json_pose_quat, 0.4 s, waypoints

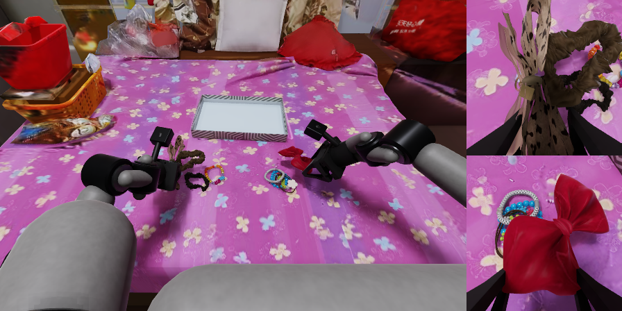R 481 -150 73, 32 50 -81, 83 -55 -1, 54. L 462 230 72, 64 -16 -75, -25 -97 0, 39. Base. Camera 63 59 556, 69 1 -72, 0 -100 -1
{"right": {"position": [0.481, -0.150, 0.073], "rotation": [0.152, -0.839, -0.447, -0.269], "gripper": 0.054}, "left": {"position": [0.462, 0.230, 0.072], "rotation": [0.043, 0.929, -0.118, 0.349], "gripper": 0.039}, "base": [0.000, 0.000, 0.000]}

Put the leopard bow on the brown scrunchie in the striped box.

{"right": {"position": [0.576, -0.105, 0.084], "rotation": [0.089, -0.917, -0.257, -0.292], "gripper": 0.049}, "left": {"position": [0.587, 0.184, 0.084], "rotation": [0.010, 0.931, -0.062, 0.360], "gripper": 0.034}}
